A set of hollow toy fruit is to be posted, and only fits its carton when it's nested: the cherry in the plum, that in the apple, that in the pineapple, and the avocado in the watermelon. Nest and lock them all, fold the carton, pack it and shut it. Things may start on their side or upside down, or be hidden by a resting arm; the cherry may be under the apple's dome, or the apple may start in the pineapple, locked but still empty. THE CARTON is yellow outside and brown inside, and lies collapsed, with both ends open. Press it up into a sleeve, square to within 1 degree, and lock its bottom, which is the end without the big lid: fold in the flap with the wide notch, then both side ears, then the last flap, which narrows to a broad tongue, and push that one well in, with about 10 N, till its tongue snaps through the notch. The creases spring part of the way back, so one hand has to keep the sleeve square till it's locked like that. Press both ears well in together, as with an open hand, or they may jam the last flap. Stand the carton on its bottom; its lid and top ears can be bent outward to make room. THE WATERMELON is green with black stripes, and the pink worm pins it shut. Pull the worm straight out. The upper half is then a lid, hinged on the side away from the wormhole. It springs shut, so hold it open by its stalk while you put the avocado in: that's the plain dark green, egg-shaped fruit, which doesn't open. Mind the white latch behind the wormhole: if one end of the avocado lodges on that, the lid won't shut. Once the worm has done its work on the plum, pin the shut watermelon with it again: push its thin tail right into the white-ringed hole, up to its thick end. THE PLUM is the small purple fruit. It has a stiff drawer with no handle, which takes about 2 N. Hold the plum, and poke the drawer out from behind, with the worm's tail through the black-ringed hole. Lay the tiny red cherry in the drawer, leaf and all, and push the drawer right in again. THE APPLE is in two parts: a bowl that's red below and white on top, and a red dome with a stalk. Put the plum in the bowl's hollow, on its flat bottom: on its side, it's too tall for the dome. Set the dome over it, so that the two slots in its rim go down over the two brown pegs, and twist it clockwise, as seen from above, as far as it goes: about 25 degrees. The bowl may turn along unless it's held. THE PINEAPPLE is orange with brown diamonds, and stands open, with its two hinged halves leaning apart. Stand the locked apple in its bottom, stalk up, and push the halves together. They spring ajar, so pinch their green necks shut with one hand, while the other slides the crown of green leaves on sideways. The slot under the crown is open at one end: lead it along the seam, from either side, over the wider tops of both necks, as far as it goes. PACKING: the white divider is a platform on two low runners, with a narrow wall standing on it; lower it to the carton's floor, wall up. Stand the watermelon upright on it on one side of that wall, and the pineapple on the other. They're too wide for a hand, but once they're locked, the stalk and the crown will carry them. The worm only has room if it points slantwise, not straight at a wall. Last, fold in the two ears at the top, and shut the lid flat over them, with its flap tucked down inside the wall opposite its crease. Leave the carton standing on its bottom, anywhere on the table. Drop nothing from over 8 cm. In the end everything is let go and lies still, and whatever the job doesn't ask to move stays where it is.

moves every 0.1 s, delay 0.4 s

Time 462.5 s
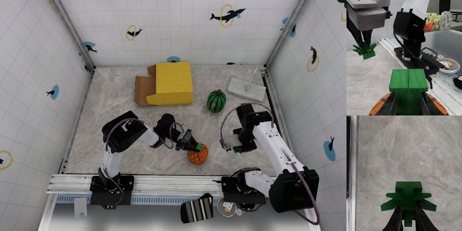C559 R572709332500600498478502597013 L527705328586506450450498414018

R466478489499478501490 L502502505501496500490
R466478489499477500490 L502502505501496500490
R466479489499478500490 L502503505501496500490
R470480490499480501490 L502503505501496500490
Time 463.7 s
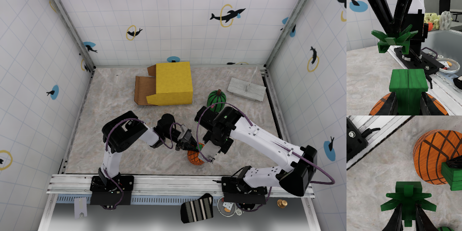C559 R541694325501600499419502558013 L527705328586506450450498414018

R494500498499496501490 L502503505501496500490
R493502499499496501490 L502503505501496500490
R493503499499496501490 L502502505501496500490
R494501499499497501490 L502502505501496500490
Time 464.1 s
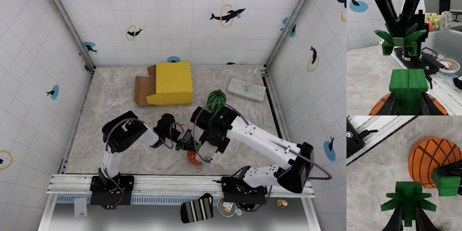C559 R538693325501600500416501554013 L527705328586506450450498414018

R494500499500497502490 L502502505501496500490
R494500499500497502490 L502502505501496500490
R495499499500497502490 L502502505501496500490
R495499500500497502490 L502502505501496500490
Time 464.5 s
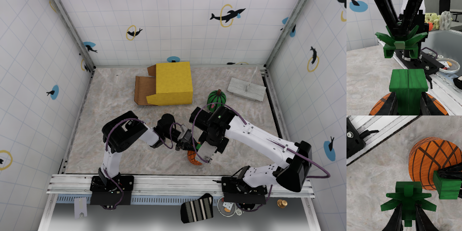C559 R537694324503600499415503553013 L527705328586506450450498414018

R495499500500498502490 L502502505501496500490
R495499500 L502502505501496500490
R496499500 L502503505501496500490
R497499500 L502502505501496500490
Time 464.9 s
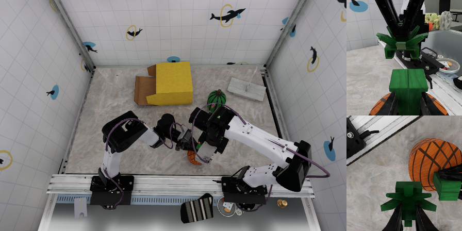C559 R537694324503600498415503552013 L527705328586506450450498414018

R498499500 L502502505501496500490
L502502505501496500490
L502502505501496500490
L502502505501496500490
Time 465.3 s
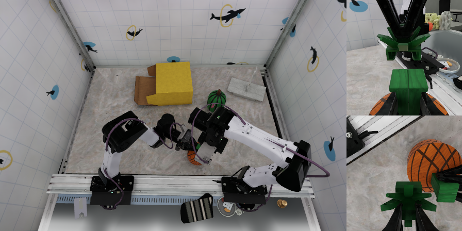C559 R537694324502600498414503551013 L527705328586506450450498414018

L502502505501496500490
R496500502 L502502505501496500490
R494500503501500501490 L502502505501496500490
R493500503 L502502505501496500490
R493500503 L502502505501496500490
R492500504 L502502505501496500490
R492501504 L502502505501496500490
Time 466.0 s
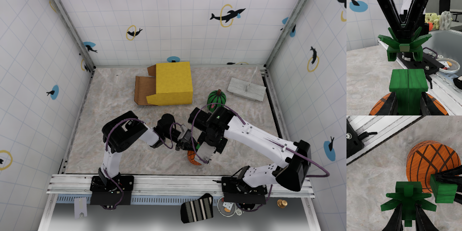C559 R536695324502600498414502551013 L527705328586506450450498414018

R492501504 L502502505501496500490
R495500502 L502502505501496500490
R497499502 L502502505501496500490
R498499501 L502502505501496500490
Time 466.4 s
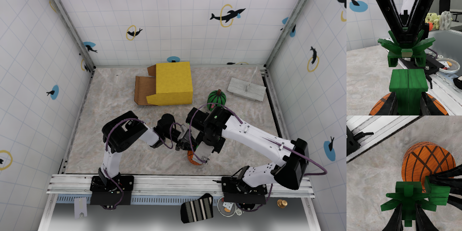C559 R534695325501600498413502550013 L527705328586506450450498414018

L502502505501496500490
L502502505501496500490
L502502505501496500490
L502502505501496500490
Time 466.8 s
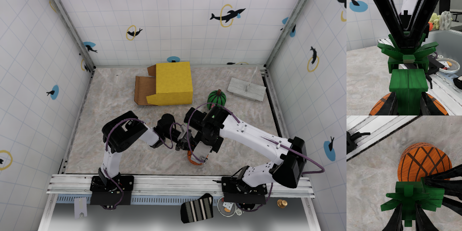C559 R532695325501600498413502549013 L527705328586506450450498414018

L502502505501496500490
L502503505501496500490
L502502505501496500490
L502502505501496500490
L502503505501496500490
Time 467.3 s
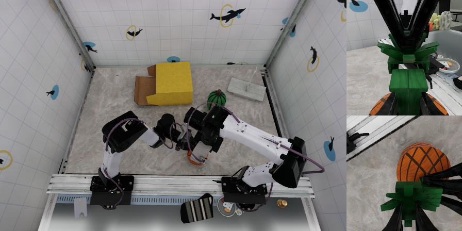C559 R532695326501600499413501550013 L527705328586506450450498414018

L502502505501496500490
R499500501 L502502505501496500490
R498500502 L502503505501496500490
R497500503 L502502505501496500490
R496500503 L502502505501496500490
R496500503 L502502505501496500490
R496500503 L502502505501496500490
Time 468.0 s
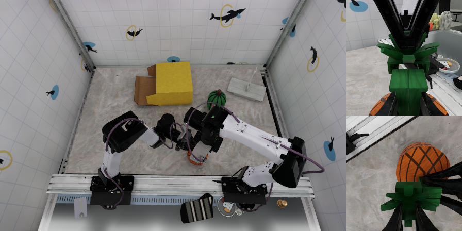C559 R532695326501600499414501551013 L527705328586506450450498414018

R496499502 L502502505501496500490
R495499501 L502503505501496500490
R495499500 L502502505501496500490
R495499500500499500490 L502502505501496500490
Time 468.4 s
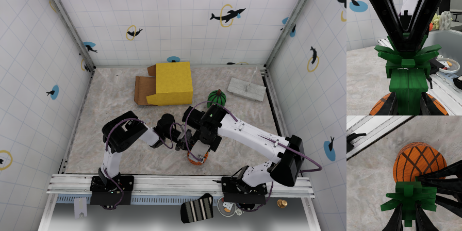C559 R531695327501600499414501551013 L527705328586506450450498414018

R496499501 L502502505501496500490
R497499502 L502502505501496500490
R499499502 L502502505501496500490
R500499503 L502502505501496500490
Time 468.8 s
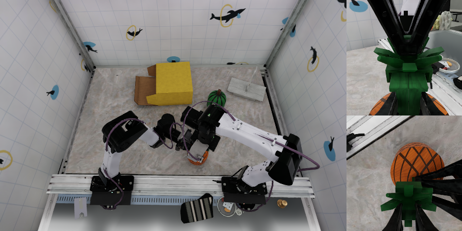C559 R530695327501600499414502551013 L527705328586506450450498414018

R500499504 L502502505501496500490
R500499504500501501490 L502502505501496500490
R499499502 L502503505501496500490
R498499501 L502502505501496500490
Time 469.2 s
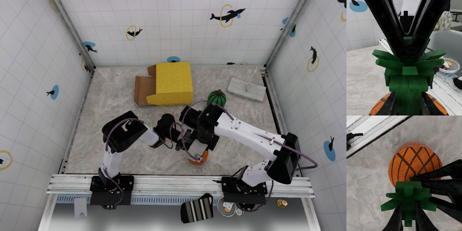C559 R529695327502600499414502550013 L527705328586506450450498414018

R496499500500499501490 L502502505501496500490
R495499499 L502502505501496500490
R496499501 L502503505501496500490
R496499502 L502503505501496500490
R495499504 L502503505501496500490
R495499504 L502502505501496500490
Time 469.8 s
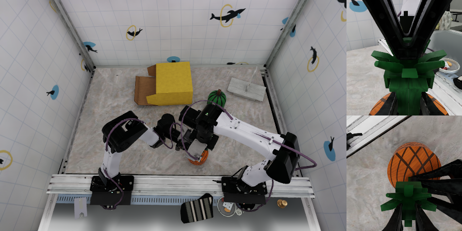C559 R528695328502600499414502550013 L527705328586506450450498414018

R494499505 L502502505501496500490
R494499505 L502502505501496500490
R493499505 L502502505501496500490
R492499506 L502503505501496500490
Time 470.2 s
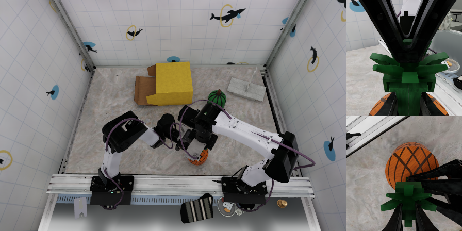C559 R527695328502600499414502550013 L527705328586506450449498414018

R492499506 L502502505501496500490
R493499505 L502502505501496500490
R493499505502500503490 L502502505501496500490
R493499505502500503490 L502502505501496500490
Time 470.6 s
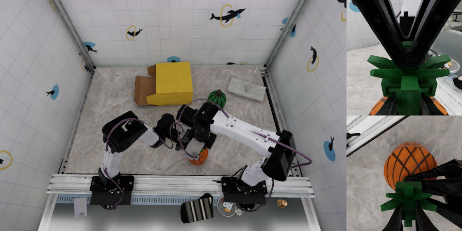C559 R527695329503600498414504550013 L527705328586506449449498414018

R493499505502500503490 L502502505501496500490
R494499504501500503490 L502502505501496500490
R494499504501500503490 L502502505501496500490
R494499504501500503490 L502502505501496500490
R494499504502499503490 L502502505501496500490
R494499504502499503490 L502502505501496500490
R494499504502500503490 L502502505501496501490
R495499504 L502502505501496501490
R495499504 L502502505501496501490
R495499504 L502502505501496501490
R495499503 L502502505501496501490
R495499503 L502503505501496501490
R495499503 L502503505501496501490
R495499504 L502502505501496501490
R495499503 L502502505501496501490
R495499503 L502502505501496501490
R495499503 L502502505501496500490
R496499503 L502502505501496501490
R496499503 L502502505501496501490
R496499503 L502502505501496501490
R494499504 L502502505501496501490
R493499504 L502502505501496501490
R492499505 L502502505501496501490
R491499506 L502502505501496501490
R490499507 L502502505501496501490
R489499507 L503502505501496501490
R489499507 L503502505501496501490
R491499506 L504502505501495501490
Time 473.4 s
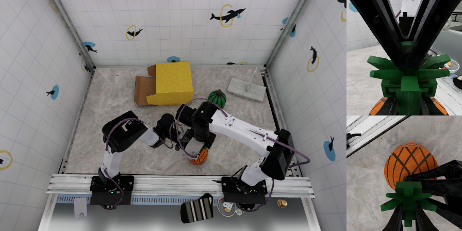C559 R526695329504600497414505550013 L527705328586506449449499414018

R491499505 L504502505501495501490
R491499505 L505502505501495501490
R492499505 L505502504501495501490
R492499505 L505502504501495501490
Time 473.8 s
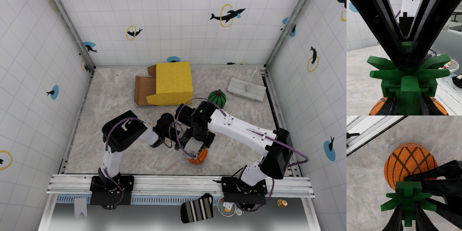C559 R526695329504600497414505550013 L527705329586506449449499414018

R492499505 L505502505501495501490
R491499505 L505502505501495501490
R492499505 L505502505501495501490
R492499505 L505502504501495501490
R492499505 L505502504501495501490
R492499505 L505502505501495501490
R492499505 L505502504501495501490
R492499505 L505502504501495501490
R492499505 L505502505501495501490
R491499505 L505502505501495501490
R492499505 L505502504501495501490
R494498504 L505502504501495501490
R496498502501499502490 L505502505501495501490
R498497501 L505502505501495501490
R500497500 L505502505501495501490
R499497500 L505502504501495501490
R497497500 L505502504501495501490
R496496500 L505502505501495501490
R494496500 L505502504501495501490
R495496502 L505502504501495501490
R495496504 L505502504501495501490
R495496505 L505502505501495501490
R495496507501501502490 L505502505501495501490
R493496505 L505502504501495501490
R491497504501499502490 L505502504501495501490
R491497504 L505502504501495501490
R491497504 L505502504501495501490
R492497504 L505502504501495501490
R492497504 L505502504501495501490
R492497504 L505502504501495501490
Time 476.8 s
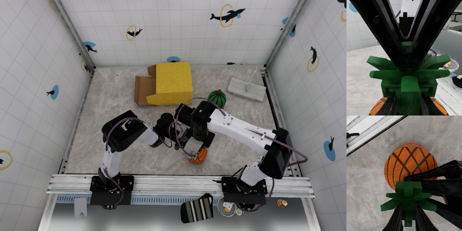C559 R525695330504600497414505550013 L526705329586506449449499414018

R492497504 L505502504501495501490
R492497504 L505502504501495501490
R492497504 L505502504501495501490
R492497504 L505502504501495501490
R492497505 L505502504501495501490
R492497504 L505502504501495501490
R492497504 L505502504501495501490
R492497504 L505502504501495501490
R492497504 L505502504501495501490
R492497504 L505502504501495501490
R494497503501500503490 L503503502501497501490
R496498503501500503490 L501503499501499501490
R498499501 L501502500
R499499500 L500501500501500501490
L500501500501500501507
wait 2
L501501500
L501501500
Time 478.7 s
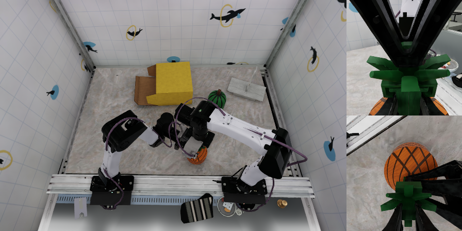C559 R525695330504600497414505550013 L526705329585506448448499414018

L502501500501498501514
L502501500501498501510
R502500498 L502501499502498500505
R505500497 L502499498503499499500
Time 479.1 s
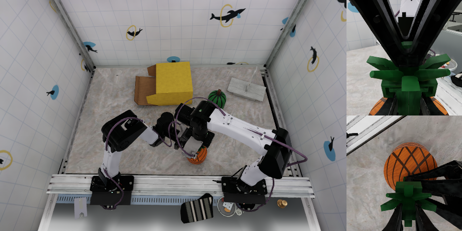C559 R525695330504600497414505550013 L526705329585506448448499415018

R505500497 L502499498503499499500
R505500497 L502499498503498499500
R504500497 L502499498503499498500
R504500497 L502499497503499498500
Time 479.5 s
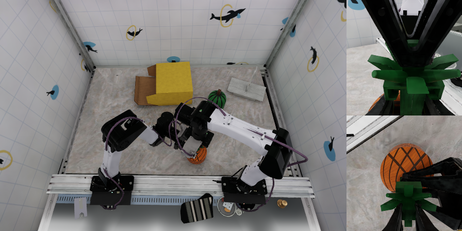C559 R524695330501600498414502550013 L526706330585507448448496415028

R504500497 L500500498503499498500
R504500497 L498500499503499498500
R504500497 L496500501503499498500
R504500497 L495500503504498498500
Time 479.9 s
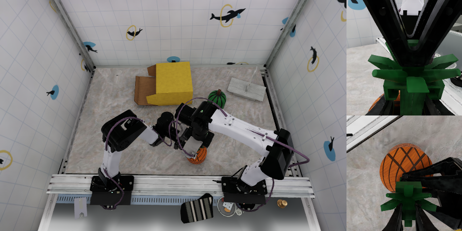C559 R524695330500600499413501550013 L526706330585507448448496415028

R504500497 L496501502504498498500
R504500498 L496502501503499499500
R504500498 L496502501503499499500
R504500498 L496502501503498499500
R504500497 L496502501503499499500
R504500497 L496502501503499499500
R504500497 L496502501503499499500
R504500498 L496502501503498499500
R504500498 L496502501503499499500
R504500498 L496502501503499499500
R504500498 L496502501503499499500
R504500498 L496502501503499499500
R504500498 L496502501503498499500
R503500498 L496502501503499499500
R502500498 L496502501503499499500
R502500499 L496502501503499499500
R502500499 L496502501503499499500
R502500499 L496502501503499499500
R502500499 L496502501503498499500
R502500499 L496502501503499499500
R502500499 L496502501503499499500
R502500499 L496502501503499499500
L496502501503499499500
L496502501503498499500
R501500499500500499514 L496502501503499499517
R501500499500500499507 L496502501503499499517
R500500500500500499505 L496499502504499497510
R500503500 L498495501506499496500
R500505500 L499494500505499496500
R500505500 L500494500504500496500
R500505500 L500493500503500497500
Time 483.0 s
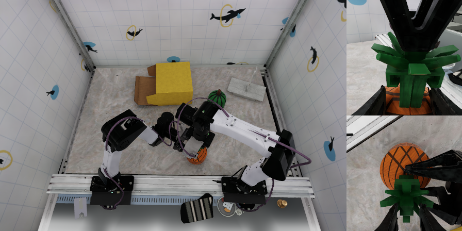C559 R524694330499600499413499550021 L525708330585508448448493415044

R500504500499500498520 L498496496502503498500
R500503501499500498520 L495499493501505499500
R505501498499500497511 L487495503501503498500
R508500495498500496500 L478491513501500498500
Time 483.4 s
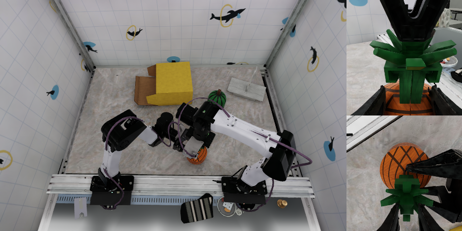C559 R524694330499600499413499550020 L525708330586508449449496414045

R507487495499500498500 L470490518
R505474497501500501500 L468486519501502497500
R502467502503500504500 L470479522505502496500
R502467505504501506500 L471475525506500496500
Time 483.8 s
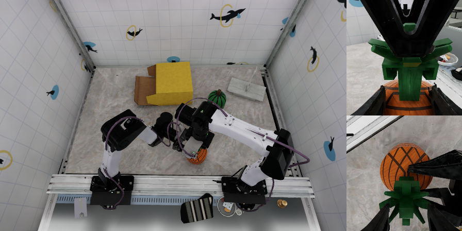C559 R524695330500600498413501550039 L524708330586508449449498414045

R503473504503501505500 L475474526507500496500
R505479503502505507500 L478474529507498497500
R506483501500508509500 L478476529506497499500
R506486499498510511500 L476475531506495500500
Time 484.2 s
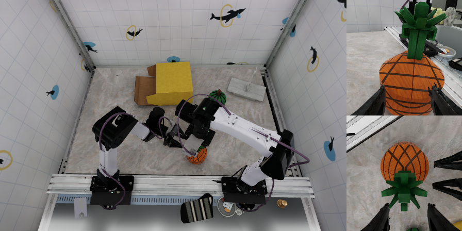C559 R523689331498600500413499550040 L512711339588511455456489411045

R504488498498509510500 L483475523506497498500
R501490497497510511494 L483476524506496499500
R500492498497511512494 L483478528506495500500
R500492499497513513500 L479477538507492501500
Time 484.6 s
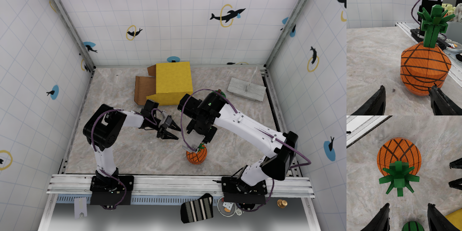C559 R524684333493600502416493553040 L504709350591516462463490408045

R498494499498510512500 L485480533507494501500
R496493500498511513500 L484484531505494502500
R495494502498512514500 L484486533505494503500
R496493503498513515500 L479485541505491503500
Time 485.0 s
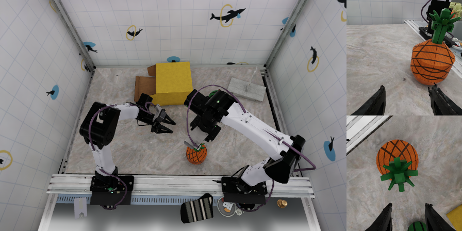C559 R526681333486599501422488561034 L497706358593519468470490405045

R496493502499510513500 L484486534505493502500
R495492503499510514494 L484486534504493502500
R494492503499511514494 L484487536504493503500
R495492505499513515500 L479485544505491504500
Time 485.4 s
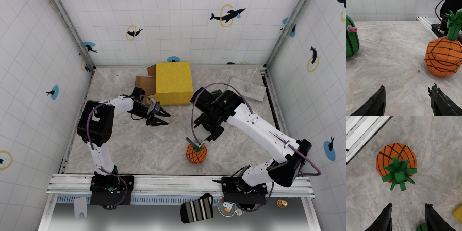C559 R527680333479598500430485570034 L491703367594524477479492403045

R494492503499510514500 L484485536505493503500
R494492504499511514500 L484486536505493503500
R494491505499511515500 L483488537504492503500
R495491505499513516500 L478487544504490504500
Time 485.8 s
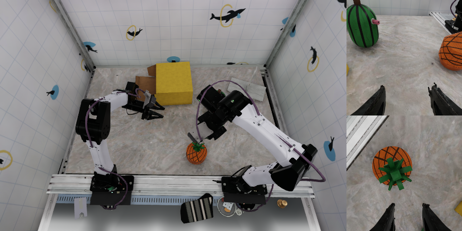C559 R527679334471596501439481577029 L484702377595529486488491401045

R494491504500510514500 L482487537503492503500
R493490505500510515494 L482487538503492503500
R493489506500511516494 L482488539502491503500
R495489507499513517500 L478489544503490504500
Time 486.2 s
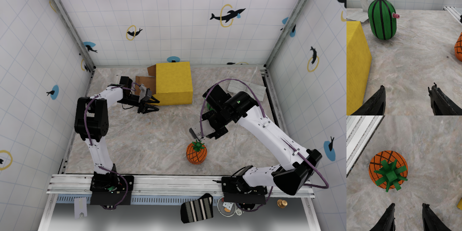C559 R528678335464593502448478583029 L479701385594533494495494400045

R495487508499516519500 L475488547503489505500
R494485509499518521500 L476488547504489505500
R493487508500513518500 L484488534503492503500
R492485509500514519494 L493489522503495501500
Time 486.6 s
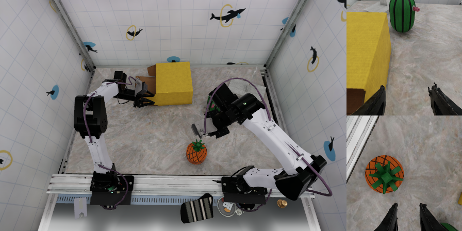C559 R529677337455589505462475589023 L471701396592538504506495400045

R492484510500515520494 L499489514503498499500
R494484511499518522494 L501488513504499499500
R495481512500519524500 L501487513505499498500
R495480513500520525495 L501487513505499498500
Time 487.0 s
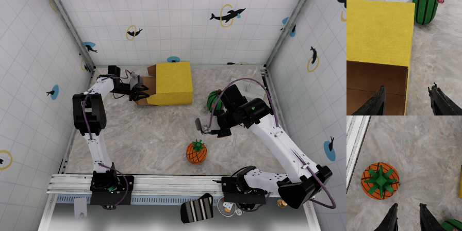C559 R530675338446583511480474594022 L464701406589544513516496401045

R494479514500520525500 L501488511505500498500
R494478515500520525500 L501490509504500499500
R494476516500520524500 L501494505503500499500
R495476516501520524500 L501497502
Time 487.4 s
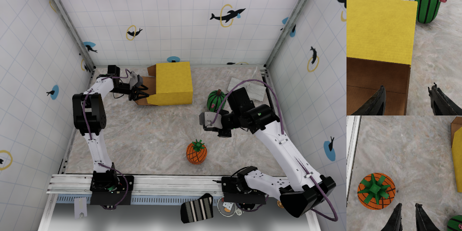C559 R530674340437575519502476597014 L464701407589544514518495402045

R496475516501520524500
R496478514503515520500
R497477514503514519495 L501499499
R498478515504514518495 L501499498
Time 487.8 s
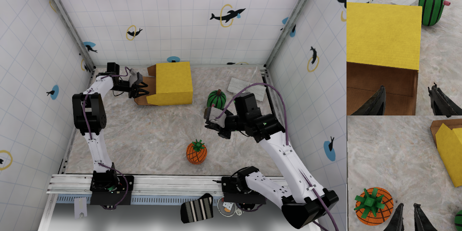C559 R531672343430565531526483595012 L464699410589544516519498402045

R499480514504514516500 L501499498
R501478515504515516496 L501499498
R501477516505517517500 L501500498
R502479516505516516500 L501499498
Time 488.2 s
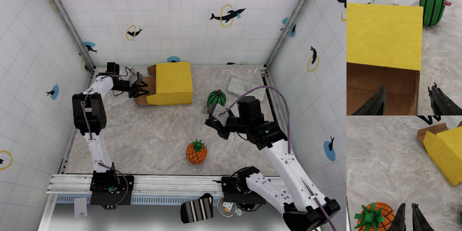C559 R531670344427556539541490591008 L464698410589544516519498402045

R501480513506512513500
R500480511507508509500
R499482509508504507500
R498484507508503505500
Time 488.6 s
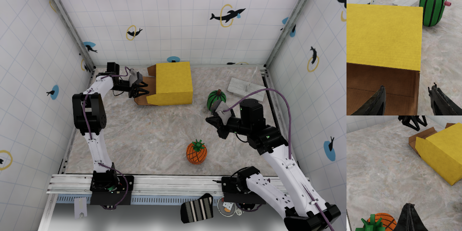C559 R531668346427549548555500583000 L464698410589543516519498402045

R498485506508502505500
R498485506508502505500
R499486506508501504500
R499487505507501503500
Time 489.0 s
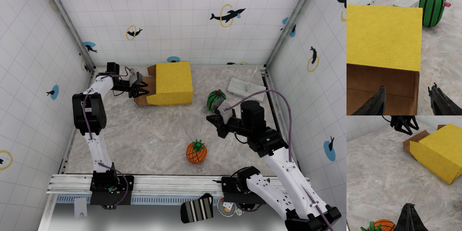C559 R532667348428546553561504579000 L464698410589543516518498402045

R499490504505500502500
R499495503503500501500
R499498501
hold
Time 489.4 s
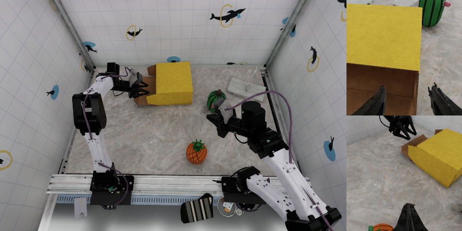C559 R532665349428542555562503579000 L464698410589543516518498402045

hold
hold
hold
hold
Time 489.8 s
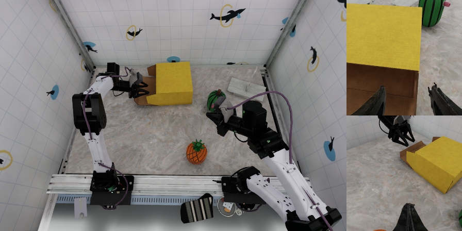C559 R531663350427539557562501578000 L464699410589543516518498402045

hold
L504503497502505493500
L509506495504509486500
L511513494504511482500
L511523495503512480500
L509528498504510483495
L508525502506508485495
L507519503506505490494
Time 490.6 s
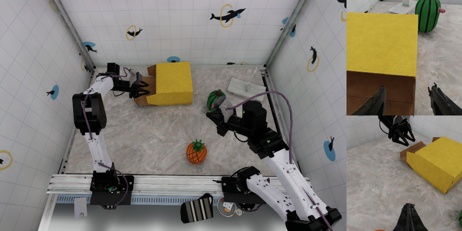C559 R531663350427539557562501578000 L466697409592536513514499401045

L506516504506503494500
L505518504505502497494
L505521502502501498495
L505524501
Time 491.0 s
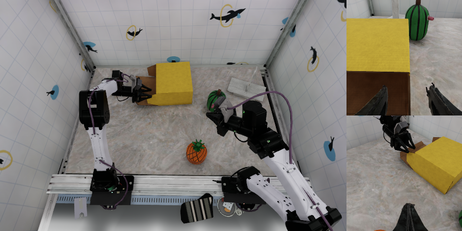C559 R531663350427539557562501578000 L468705407597522505506497400041

L504523499
L503522500497501499500
L503521499496501499500
L503521498496501499500
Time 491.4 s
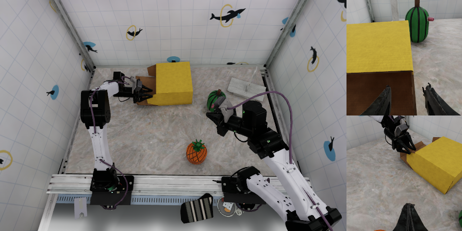C559 R531663350427539557562501578000 L469706408598518505504503400034

L503518498497501499500
L503515498
L502514498497501500500
L502514499497501500500
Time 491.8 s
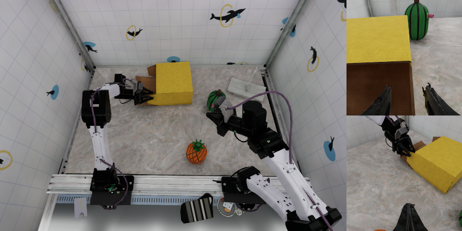C559 R531663350427539557562501578000 L469710408598517505504502400034

L502514499496501500500
L502513499496501500500
L502509499
L501502501
